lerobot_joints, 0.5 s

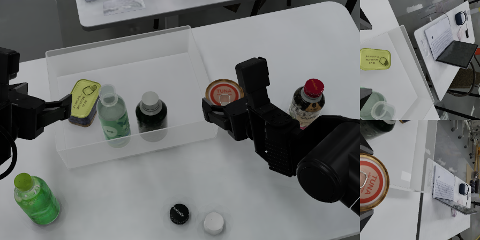R joints -27 -31 39 -86 -51 29 -21, 624 -169 127, 85 18 -50, 21 -98 0, 76. L joints -56 42 -65 -81 68 32 5, 659 159 196, 70 -41 -58, -51 -86 0, 81. Camera 157 35 867, 50 -12 -85, -24 -97 0
{"right_j1.pos": -27.2, "right_j2.pos": -31.1, "right_j3.pos": 39.2, "right_j4.pos": -86.5, "right_j5.pos": -50.6, "right_j6.pos": 28.9, "right_j7.pos": -20.6, "right_grip.pos": 71, "left_j1.pos": -56.4, "left_j2.pos": 42.1, "left_j3.pos": -64.6, "left_j4.pos": -80.6, "left_j5.pos": 67.6, "left_j6.pos": 32.0, "left_j7.pos": 5.4, "left_grip.pos": 76}

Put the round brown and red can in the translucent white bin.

{"right_j1.pos": -31.2, "right_j2.pos": -27.0, "right_j3.pos": 40.3, "right_j4.pos": -80.7, "right_j5.pos": -49.0, "right_j6.pos": 29.0, "right_j7.pos": -19.6, "right_grip.pos": 57, "left_j1.pos": -51.4, "left_j2.pos": 48.1, "left_j3.pos": -64.2, "left_j4.pos": -87.7, "left_j5.pos": 67.8, "left_j6.pos": 27.3, "left_j7.pos": 6.8, "left_grip.pos": 76}
